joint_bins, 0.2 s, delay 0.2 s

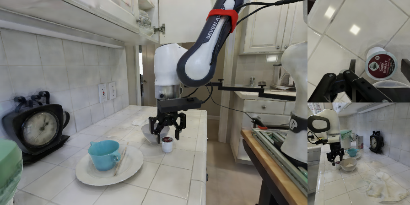R joints 22 15 -15 -139 6 153 62, 484 53 44, -1 -2 -100, 87 50 -2, 74. Camera 414 579 324, 22 -95 -24, -97 -22 -2

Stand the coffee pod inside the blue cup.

127 128 129 128 128 128 128 216
